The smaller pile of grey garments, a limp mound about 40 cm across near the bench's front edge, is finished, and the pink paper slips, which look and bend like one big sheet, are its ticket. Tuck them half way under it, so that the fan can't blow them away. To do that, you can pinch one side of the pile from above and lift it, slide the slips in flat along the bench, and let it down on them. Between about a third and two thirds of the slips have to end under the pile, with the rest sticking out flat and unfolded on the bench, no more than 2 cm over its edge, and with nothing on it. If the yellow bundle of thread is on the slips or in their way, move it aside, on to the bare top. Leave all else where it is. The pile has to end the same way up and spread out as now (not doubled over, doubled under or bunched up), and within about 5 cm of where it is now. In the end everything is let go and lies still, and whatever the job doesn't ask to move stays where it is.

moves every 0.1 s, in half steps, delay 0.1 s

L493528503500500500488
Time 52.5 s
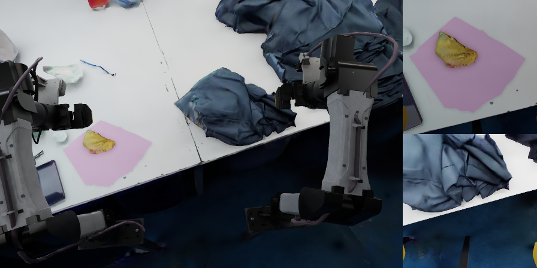C562 R571646354497590544600499507094 L408646338498589545600498509094

L486558505502498501488
L480580503502498501494
L480582498502498501488
L478576496504498501488
L481576499504500501494
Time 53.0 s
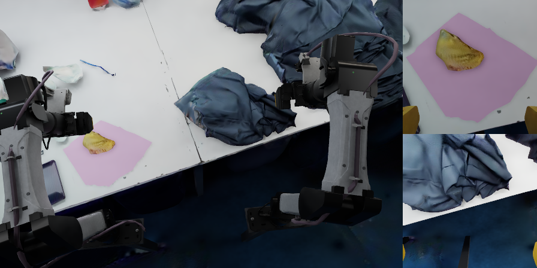C562 R571646354497590544600499507094 L404661341496589545599499511071

L483578500504500501487
L483578500504500501487
L484572498504500498494
L491548496
L494538498504502498488
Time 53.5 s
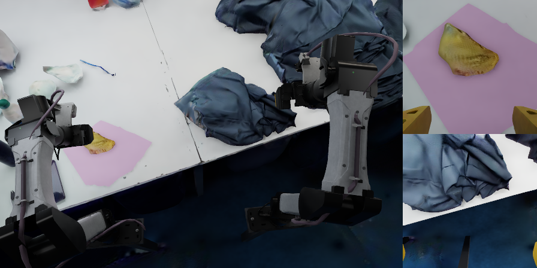C562 R571646354497590544600499507094 L400678341494589545599500513059

L495534504506502499488
L494536501506500499494
L496532499
L496526499
L496520499
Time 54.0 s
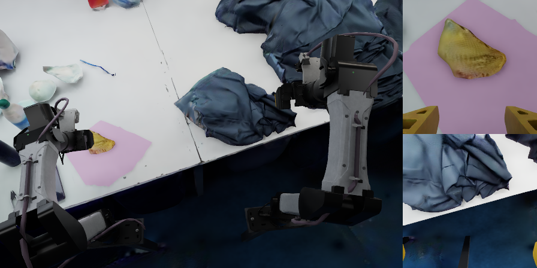C562 R571646354497590544600499507094 L398685342493588547599500514047

L497518500
L497520500
L497520500
L498522499
L498518499
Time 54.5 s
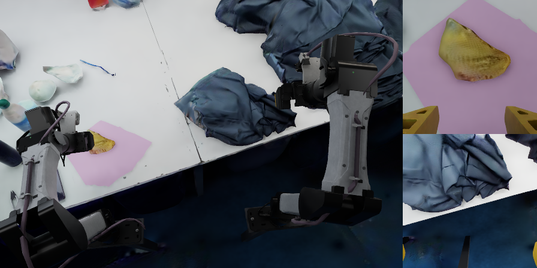C562 R571646354497590544600499507094 L397688342493588548599501514047

L500512500
L500508500
L500506500
L500506500
L500506500
L503506500
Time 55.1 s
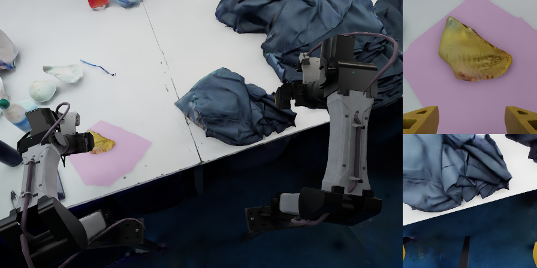C562 R571646354497590544600499507094 L397689342493588548599500514047

L503504500
hold
hold
hold
R476508512500490500500 L500530500
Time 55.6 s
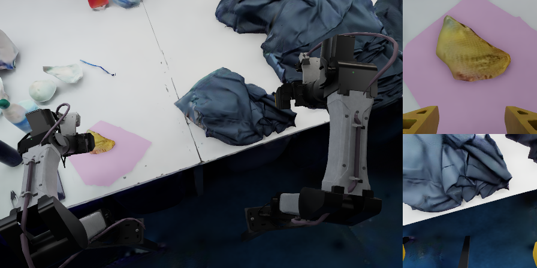C562 R571646354497590544600499507094 L397689342495588548599499513047

R452516522500480500500 L500560500497500500500
R436522530500472500500 L503584492493500500500
R433524535500470500492 L504590491491500499500
R430524536502468501492 L503586492491498499500
R430522536502468501495 L502580494493498500500
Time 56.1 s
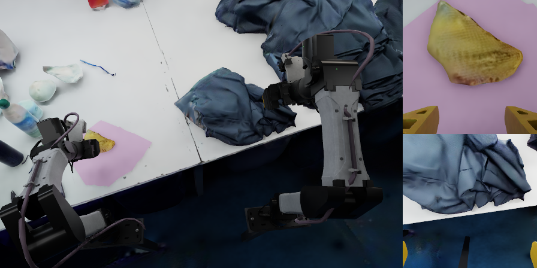C562 R560650359490590543597499524087 L397704342495588548599499513047

R427522533502466501495 L504568495493500500500
R423524535502466501500 L504560495
R428522532502468501500 L502548497
R428524532500466503500 L501536506
R425522535502464501500 L499524514
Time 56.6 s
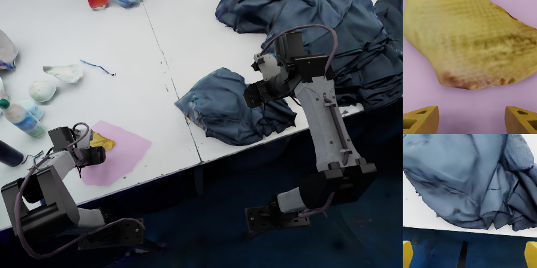C562 R545655366481590539590500544082 L397717342496589546599498513047

R427520533502466501500 L497518518
R423516535503464502492 L496508526
R425504539506466505492 L496498536
R426496541509466504500 L493490544
R445486532511476505500 L493488537504496505500
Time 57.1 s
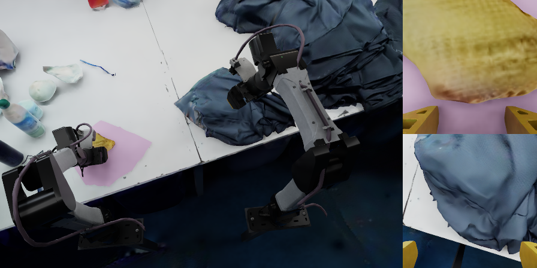C562 R532664372474592530578502562075 L397721345497590544599498512047

R453482528511478505495 L493488534502496504500
R457480528513480507495 L494488533502496504500
R456480530511480505500 L493488534
R460484525508484506500 L493488530
R464482523508486506500 L495488528
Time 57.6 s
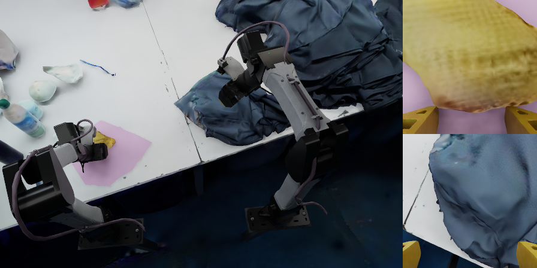C562 R525666375471591528571502570070 L396721348496590544599498512047

R469480519508488506500 L496488526
R469478519511488505500 L496488526
R469480519511488505500 L495488528
R470480521510488507500 L496488526
R473480520508490506500 L494488525
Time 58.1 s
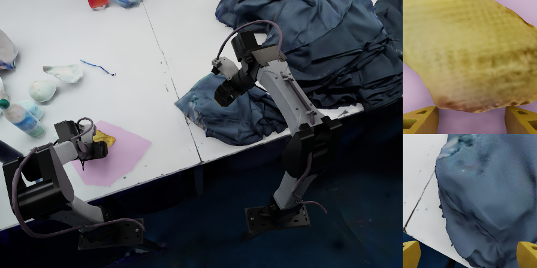C562 R522667376469591526567502574070 L396721349496590544599499512047

R477478518508492506500 L496488522
R481476516508494506500 L496488522
R483474513508494506500 L498488520
R486476512509496504500 L498488520
R486476512508496506500 L497490515
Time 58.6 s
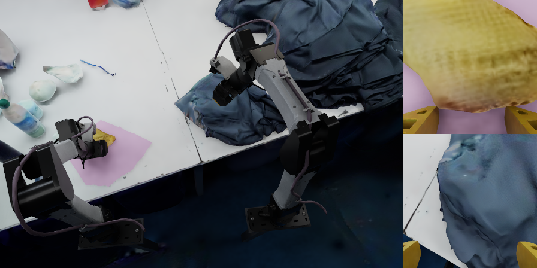C562 R521667377468591526566502575070 L396720351495590544599499512047

R486478512508496506500 L496492509
R487480511506496505500 L496496505
R491490506
R495496504
hold
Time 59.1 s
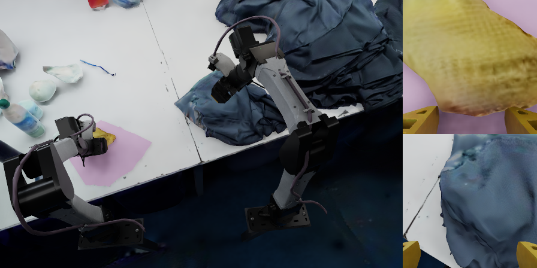C562 R519664379465590528564501577070 L395719352494589545599500514047

hold
hold
hold
L497500528
L492500559
L488500578503500500500
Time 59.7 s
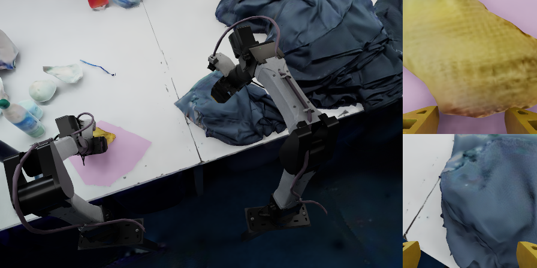C562 R519664379465590528564501577070 L395719357494589545599500513047

L487502579
L488502578
L490502579
L490504579501498498500
L490504579
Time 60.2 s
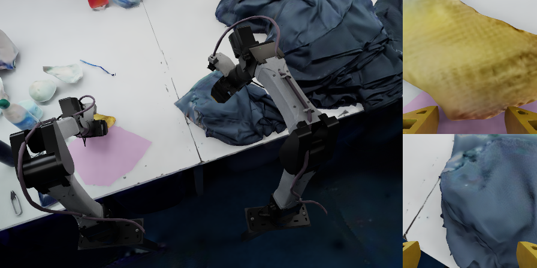C562 R519664379465589528564501577070 L392719376494588547599500513047

L490504572
L490506562500498500500
L492508549
L496508526
L498508520
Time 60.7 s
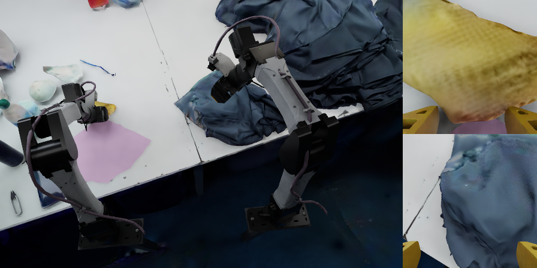C562 R519664379465589528564501577070 L390719389494587548599500513047

L498510520
L498508523
L497508518
L498508513
L498508513500500500500
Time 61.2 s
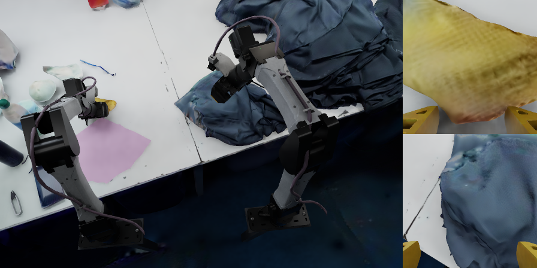C562 R519664379465589528564501577070 L389719394494587548599500513047

L499510514
L499510514
L500510510
L500510503
L501510496
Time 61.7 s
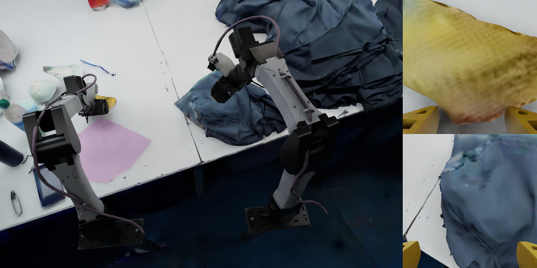C562 R519664379465589528564501577070 L389719397494587549599500513047

L501510496
L501510496
L501510496
L501508496
L501508496
L501506498
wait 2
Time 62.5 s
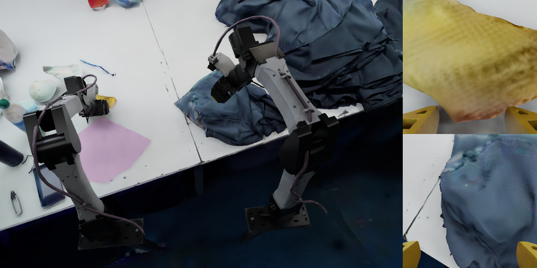C562 R519664379465589528564501577070 L389720396494587548599500513047

hold
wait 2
R486512512500494497500 L504482478500500500505
R475526524498486496500 L506464457500500500505
R465542531496478495500 L507448436500500500508
R459548530496474492500 L505428427504500501505
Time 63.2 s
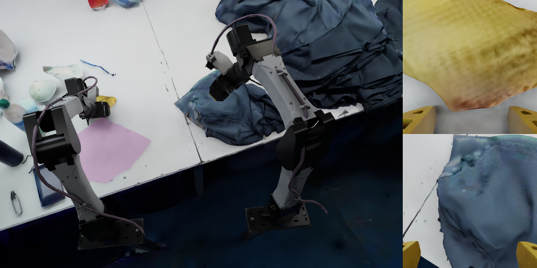C562 R516667383465590526561500579070 L391720391495589545599499513054

R459542527496474495500 L495424428504492501500
R459534522498474496500 L481432420500484500500
R471524513498478496500 L474450430498482499500
R472524512498480496500 L467464427497478498495
R471526513497480498500 L464470420494474498495
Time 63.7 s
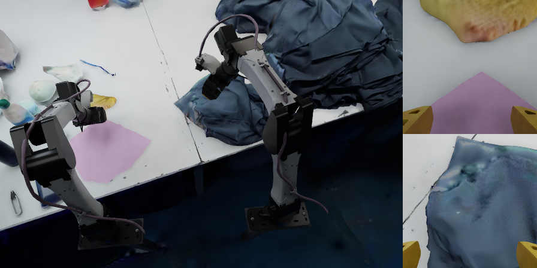C562 R510675390465591521550499587070 L390711378494591542598498520054

R471528513495480496500 L464470417494472498500
R469534512494478495500 L460466415496470499495
R468534514495478496500 L462466413494468498495
R469530512497480498500 L463470414494468498500
R469530512495480496500 L462472416494468498500
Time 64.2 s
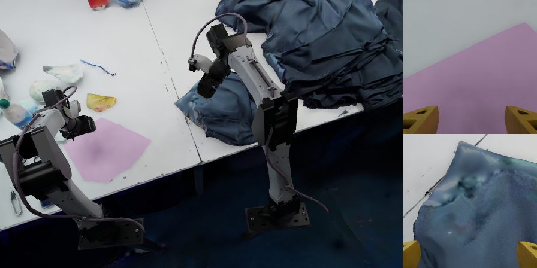C562 R504680395466593516540500591070 L384708362490594532593497537047

R469530512495480496500 L463472414494470498500
R469530512497480498500 L465474418494472498500
R478524504497484498500 L476478441499480502500
R487514498496488499500 L480480449499482502492
R491506491497492500500 L485484449497484500492
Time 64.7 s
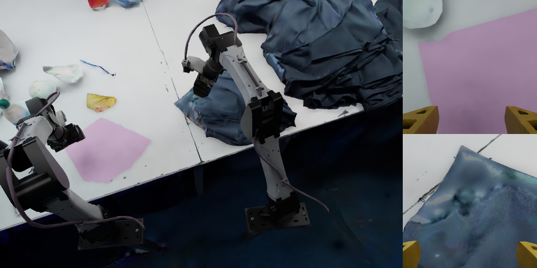C562 R500685399466594511532500595070 L379706350488596525586498551043

R493504493 L482484450497484500500
R495506489 L484484454499486502500
R495506489 L489484460499488502500
R495506489 L491486464499490502500
R497506490 L490486466500490503500
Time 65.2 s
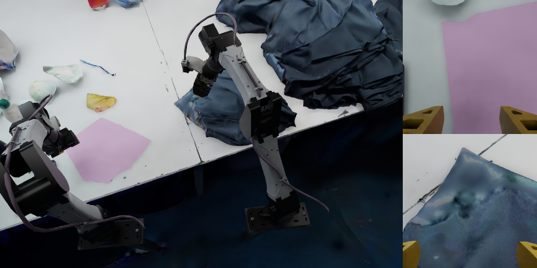C562 R499685399465593511530500595070 L376705344487597521582499557040

R499506492 L490486466500490503500
R502506494 L490486466499490502500
R504506495 L492488470500492500500
R502504497 L493488475502494501500
L496488482503494502500
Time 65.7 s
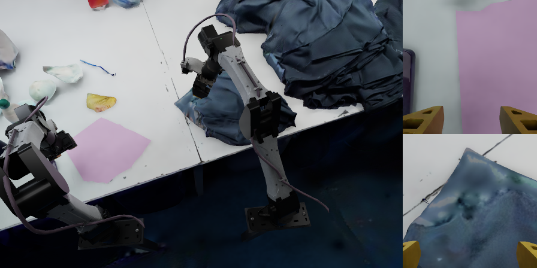C562 R499686398466593509530501595070 L375704341487597518580499560040

L499488484503496502500
L499488484
L499488484
L499488484
L498490489
L499496492
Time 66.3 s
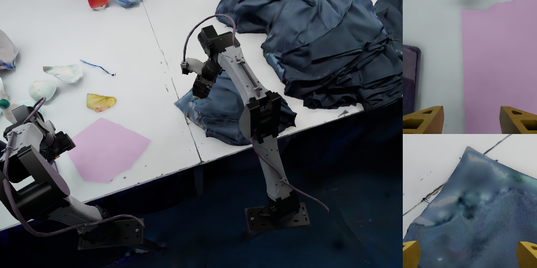C562 R499686398466593509530501595070 L374702339486597520579499561040

L501500496
hold
hold
hold
R497518500492506504500 L496530502
R497538500484512506500 L491560506
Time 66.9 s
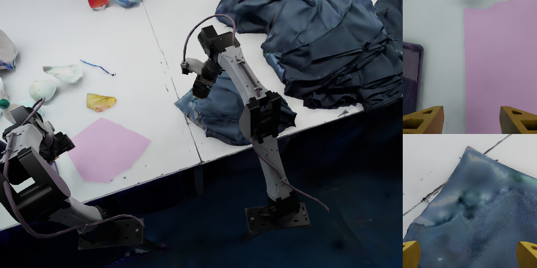C562 R499686398466594509530502596070 L375703339486597520579499562040

R493552503479516509500 L487576508
R491570506473520510500 L490580503
R493584507470522511500 L496572499495500496500
R497582508471522509500 L497558500
R501556508480518508500 L499540502
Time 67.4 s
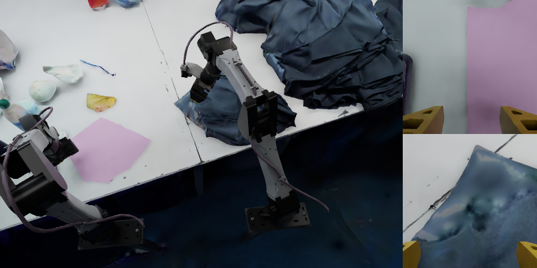C562 R497695396461592499536516592070 L373715340484596521578499562040

R501544508488512506500 L499538502
R500540510493508503500 L499540502
R503540507494506501500 L500544500
R503530510496506502500 L501536498495502496500
R505530506496506502500 L500526500
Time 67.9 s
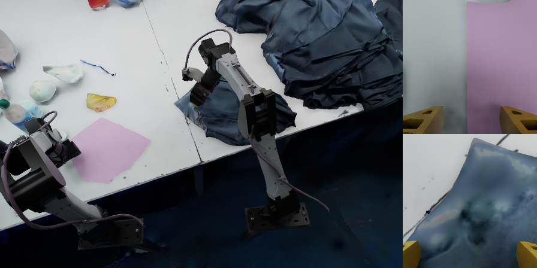C562 R496701397460591496538521590070 L373719340485597521578499562040

R505526506497506500500 L499518502
R507526507497506500500 L499518502
R506520509500506500500 L499518502
R507522507498506499500 L499514502
R511518505498506499500 L499508502498502499495
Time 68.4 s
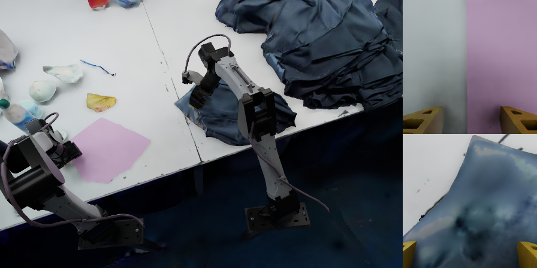C562 R495705397458591496538522590070 L373721340485597520578499562040

R514514505498506496500 L499504502500502500495
R514514505498506496500 L499504502499502502494
R514512505499506494500 L497504500499502502494
R514514505499506494500 L498504499497500500494
R514514505499506494500 L498504496497500500494
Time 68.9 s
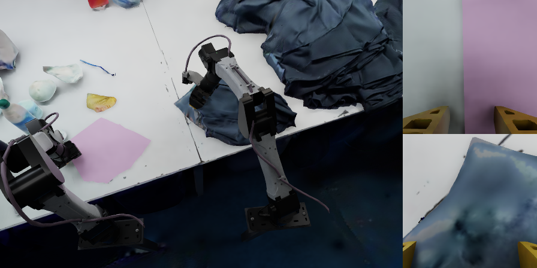C562 R495705397457590496538522590070 L373721340486597521579498562029

R514512505499506494500 L497502498497500500494
R512512504498504496500 L496502495496500502494
R512510504498504496500 L495502494496498502494
R512510504498502496500 L495502494496498502494
R512510504 L495502494496498502494
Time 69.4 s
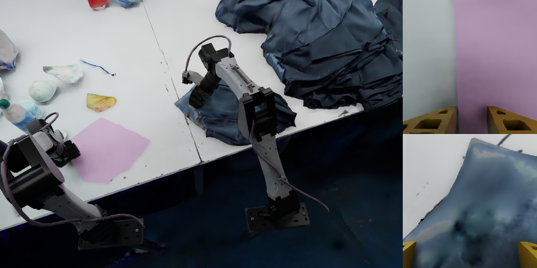C562 R495705397457590496539522589070 L373721341487597522579497561019

R511510505 L496504495496498502494
R511508505 L499504494496500502494
R511508505 L501504496497500500494
R509508504 L501504496498500499495
R509508504 L502504497498500499495
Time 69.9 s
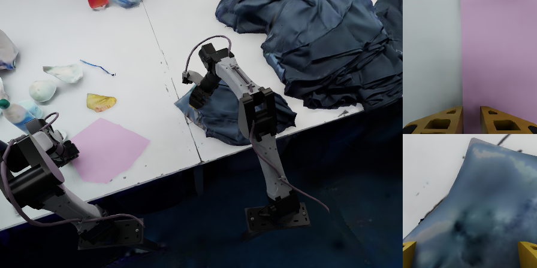C562 R495705397457590496539522589070 L372721340485597520579500562009

R508508503 L504504498498500499495
R506508505 L504504498500500497495
R503508502 L504504498500500497495
R500506500 L504504498500500497507
R500506500 L504504498
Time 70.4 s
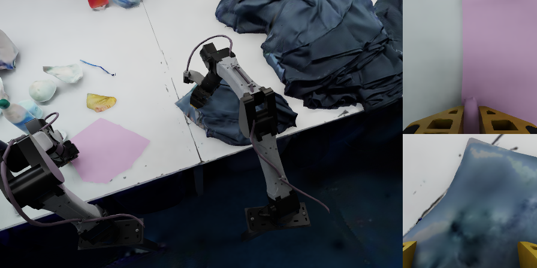C562 R496706397457590497540522589070 L372721340485597520579500562009

R500506500 L504504498
R500506500 L504504498
R500506500 L504504498
R500506500 L504504498
R500506500 L504504498
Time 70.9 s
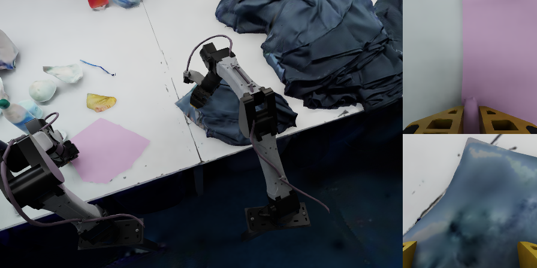C562 R496706398457590497540522589070 L372721340485597520579500562009

R501504498 L504504498
R500504497 L504504498
R500504497 L504504498
R500504497 L504504498
R500504497 L504504498
R500504497 L504504498
R500510497 L504504498
R500516497 L504504498
R501516496498500499495 L504504498
R501514496498500499495 L504504498
R502512494497500498492 L504504498
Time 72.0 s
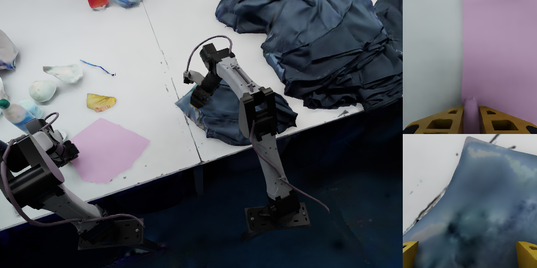C562 R497707398458591497540522589066 L372721340485597520579500562009

R499506494498500499492 L504504498
R496506495499500502492 L504504498
R495502494499500502492 L504504498
R494498495499498502492 L504504498
R495496496500498503492 L504504498
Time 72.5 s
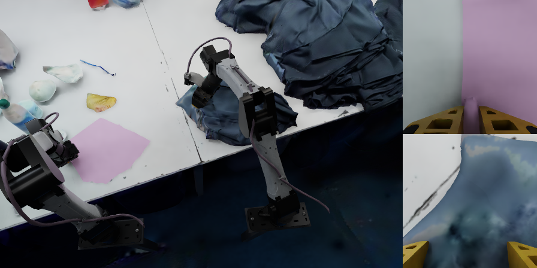C562 R497708397459591496541522588052 L372721340485597520579500562009

R496494499502498501492 L504504498
R496496499502498501492 L504504498
R496496499502500501492 L504504498
R496498499500500500492 L504504498
R498500499500500500492 L504502498
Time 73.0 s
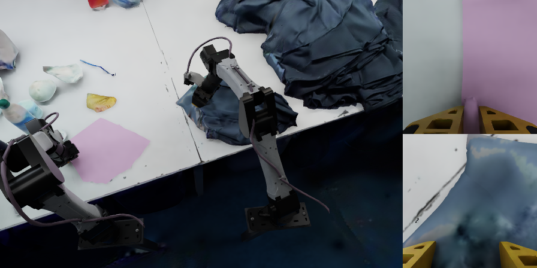C562 R497708397458591496541523588041 L372721340485597520579500562009

R497500500501498498492 L504504498
R497500500503498500492 L504504498
R498500503503498500492 L504504498
R498502503503500500492 L504504498
R499502504503500500492 L504504498
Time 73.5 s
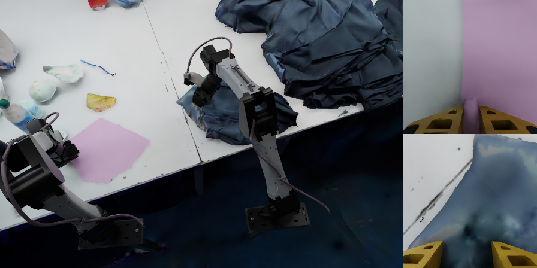C562 R497707396458591495541524588030 L372721340485597520579500562009

R499502504504500498492 L504504498
R500502507504498498492 L504504498
R500502507504498498492 L504504498
R500502510507498497492 L504504498
R502502511507500497492 L504504498
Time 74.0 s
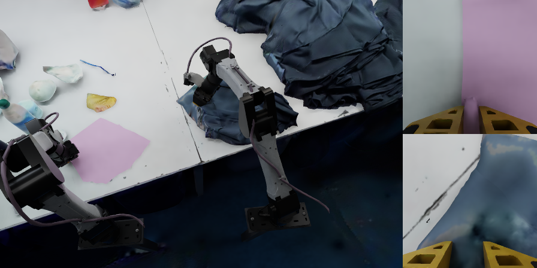C562 R496707396457590493541526588019 L372721340485597520579500562009

R502504511507500497492 L504504498
R503504512508500496493 L504504498
R503506512508500496494 L504504498
R505506514508500496495 L504504498
R505506514508500496495 L504504498
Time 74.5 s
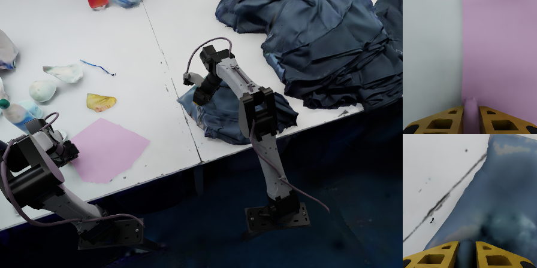C562 R496707395456590493540526588010 L372721340485597520579500562009

R505506514508500496495 L504504498
R505506514508498496495 L504504498
R505506514508498496506 L504504498
R505506514508498496500 L504504498
R505506514508498496500 L504502498
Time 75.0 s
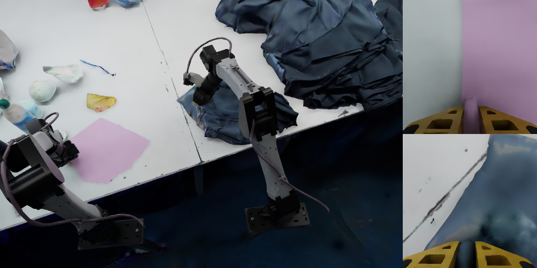C562 R496707395456590493541527587010 L372721340485597520579500562009

R505506514508498496500 L504504498
R505506514508498496500 L504504498
R505506514508498496500 L504504498
R505506514508498496500 L504504498
R505506514508498496500 L504504498
R505506514508498496500 L504504498
R505506514508498496500 L504504498
R505506514508498496500 L504504498
R505506514508498496500 L504504498
R505506514508498496500 L504504498
R507474515510500503500 L504504498
R508442516516502509500 L504504498
R511412515518504516500 L504504498
R513384517521506522500 L504504498
R516356516522506528500 L504504498
R510328517525506533500 L504504498
